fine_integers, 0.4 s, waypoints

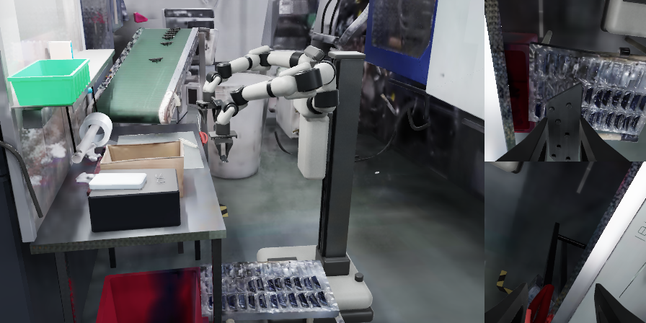R 430 -129 100, -1 0 -100, 90 44 -1, 47. L 389 199 45, 0 -1 -100, -99 -11 0, 21. Camera 479 1862 628, -9 -93 -34, -100 10 0
42993,-12920,10006,-16548,-26588,88,4740,38932,19859,4511,23369,-20886,38,2106

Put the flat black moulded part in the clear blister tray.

51510,-9246,7705,-14371,-27872,112,3725,34596,25280,-2026,23507,-20861,90,0
